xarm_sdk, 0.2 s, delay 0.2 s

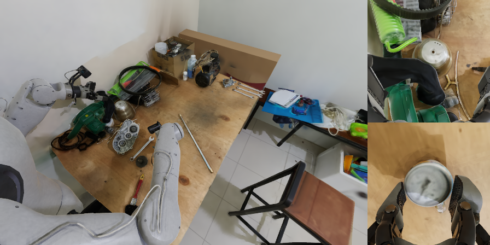R 464 -177 25, 13 31 -94, 93 -38 0, 60. L 460 234 222, 81 -15 -56, -17 -99 1, 121. Camera 190 -482 770, 50 34 -79, 56 -83 0
right.set_servo_cartesian([463.7, -176.5, 24.9, 179.9, -19.6, 67.9])
right.set_gripper_position(424)
left.set_servo_cartesian([460.5, 233.7, 222.0, 178.6, -55.6, -8.4])
left.set_gripper_position(850)

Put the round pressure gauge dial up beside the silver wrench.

right.set_servo_cartesian([458.4, -173.8, 52.8, 180.0, -19.5, 67.8])
right.set_gripper_position(133)
